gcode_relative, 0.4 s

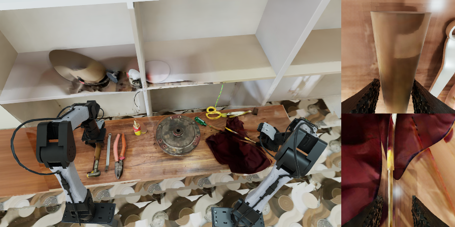R 346 -456 24, 28 54 -79, 90 -44 2, 37. L 300 331 17, -19 -2 -98, 10 -99 0, 41. Camera -128 -43 963, 55 2 -83, 4 -100 -1

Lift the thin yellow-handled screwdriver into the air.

T1 G91 G1 X-1.9 Y1.1 Z-5.1 A0.7 B1.0 C0.0 S31.7
T2 G91 G1 X-0.6 Y-0.2 Z-0.1 A0.0 B0.0 C0.0 S41.3
